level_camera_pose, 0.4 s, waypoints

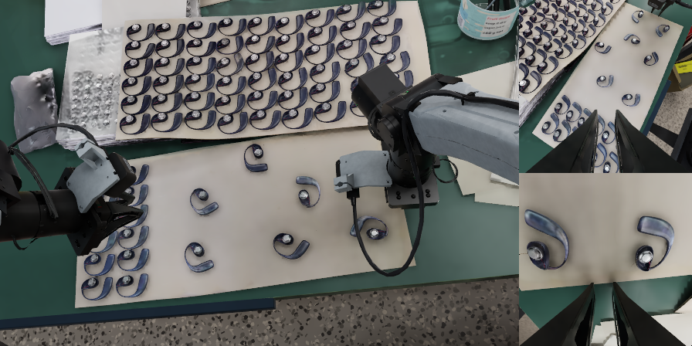R 83 715 268, -1 100 0, -1 0 100, 26. L -309 599 230, 47 82 32, 56 0 -83, 25. Camera 732, -18 90 40, 98 20 0
R521679317499600500499500600026 L423650308547582532556500417025

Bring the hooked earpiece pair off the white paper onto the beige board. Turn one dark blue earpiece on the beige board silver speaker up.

R530662314500600500509500600025 L406655314531593521581486443024
